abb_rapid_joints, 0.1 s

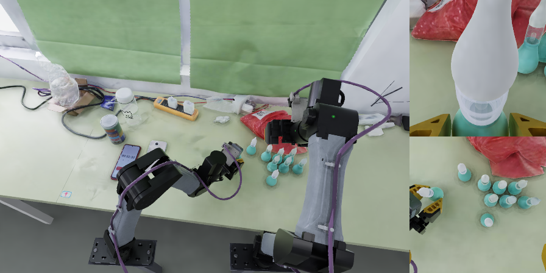R joints -13 77 98 -83 -7 -11, 276 -272 323, 48 2 -88, 0 -100 -2, 93. L joints -50 118 50 46 -7 -3, 345 -151 73, 68 -63 -37, -68 -74 1, 38. Camera -114 -37 871, 57 1 -82, 3 -100 1
T_ROB_R: MoveAbsJ [-12.8,77.3,98.5,-83.4,-7.0,-10.8], vmax, fine, tool0;
T_ROB_R: g_MoveTo 93.0;
T_ROB_L: MoveAbsJ [-49.9,118.3,50.4,46.0,-6.7,-3.1], vmax, fine, tool0;
T_ROB_L: g_MoveTo 37.8;

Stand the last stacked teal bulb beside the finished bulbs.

T_ROB_L: MoveAbsJ [-53.0,123.4,58.5,40.8,-2.8,-1.4], vmax, fine, tool0;
T_ROB_L: g_MoveTo 35.5;
